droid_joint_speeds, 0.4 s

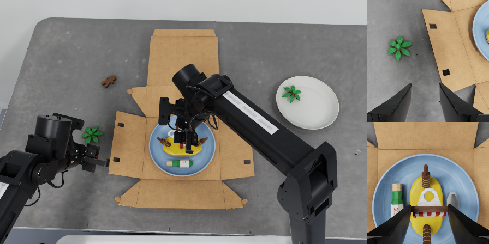R joints 38 118 105 -62 -15 -50, 338 8 110, 2 36 -93, 100 -2 1, 43. L joints -13 63 55 -51 1 2, 266 235 151, 47 -13 -87, -27 -96 0, 31. Camera -1 -2 848, 45 0 -89, 0 -100 0

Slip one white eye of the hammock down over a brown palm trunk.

[0.18, 0.31, 0.44, -0.15, 0.11, 0.17, 1.00, 0.00, 0.00, 0.00, 0.00, 0.00, 0.00, 0.64]
